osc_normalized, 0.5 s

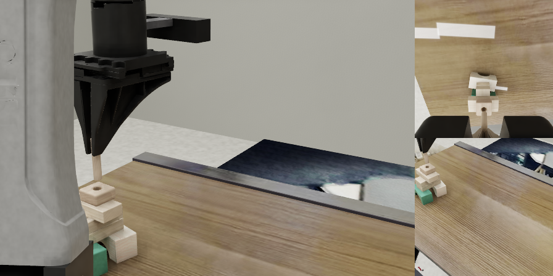R 259 156 136, -2 0 -100, -16 -99 1, 6. Camera -187 -228 337, 83 46 -32, 48 -87 0

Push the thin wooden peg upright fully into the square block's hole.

[-0.003, 0.005, -0.025, -0.008, 0.012, -0.048, 1.00]
